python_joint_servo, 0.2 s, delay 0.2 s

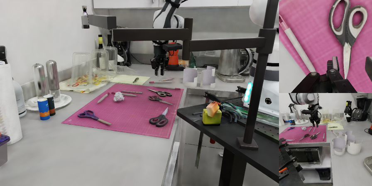R joints 9 27 6 -125 -5 151 1, 530 152 113, -3 1 -100, -30 95 2, 42. Camera -506 759 413, 86 -40 -33, -42 -91 0
arm.servo_j([0.160, 0.474, 0.103, -2.185, -0.082, 2.635, 0.015])
arm.gripper.move(0.042)

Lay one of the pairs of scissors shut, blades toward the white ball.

arm.servo_j([0.225, 0.559, 0.073, -2.134, -0.119, 2.692, 0.087])
